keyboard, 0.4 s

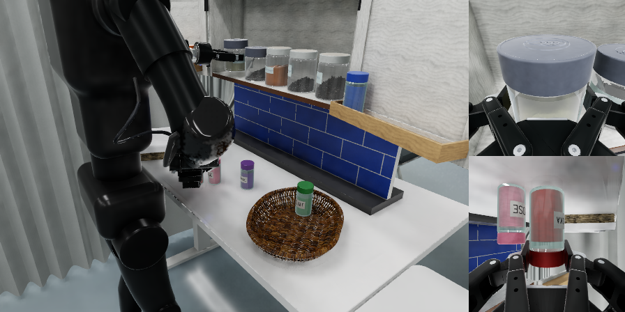R -119 426 910, -7 41 91, -100 0 -7, 44. L 13 147 1232, 90 11 42, 43 0 -91, 86. Camera 519, 0 41 91, 100 0 0

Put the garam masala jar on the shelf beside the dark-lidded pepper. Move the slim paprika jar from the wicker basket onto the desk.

R> a1 f18 w1 z19 L> d3 f16 w4 q1 z2
